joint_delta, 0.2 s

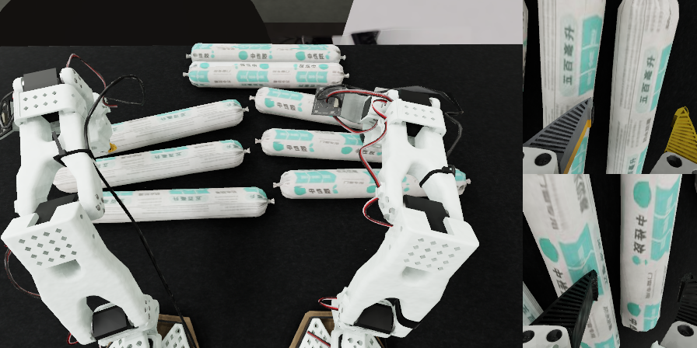R joints 13 28 -16 54 5, 304 -192 62, 41 -9 -91, 89 -18 42, 50. L joints -24 34 -37 83 0, 276 204 70, 17 6 -98, 95 25 18, 50. Camera 31 -8 455, 43 -3 -90, -1 -100 2

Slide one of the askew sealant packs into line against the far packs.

R503613416458499499 L500500500500500499
